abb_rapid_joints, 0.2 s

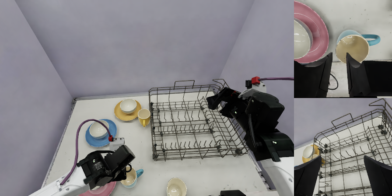R joints -2 55 67 -25 1 23, 325 -300 369, 97 -4 -23, -13 -92 -38, 88. L joints -55 67 54 -61 -20 -52, 150 144 135, 43 -3 -90, 0 -100 3, 27. Camera -44 15 812, 69 -3 -73, -7 -100 -3
T_ROB_R: MoveAbsJ [-1.5,54.9,67.0,-25.0,1.1,23.0], vmax, fine, tool0;
T_ROB_R: g_MoveTo 88.2;
T_ROB_L: MoveAbsJ [-54.6,67.0,54.1,-60.8,-19.8,-51.8], vmax, fine, tool0;
T_ROB_L: g_MoveTo 27.5;

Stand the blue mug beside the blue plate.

T_ROB_L: MoveAbsJ [-54.8,66.9,45.6,-53.7,-19.8,-52.3], vmax, fine, tool0;
T_ROB_L: g_MoveTo 28.0;
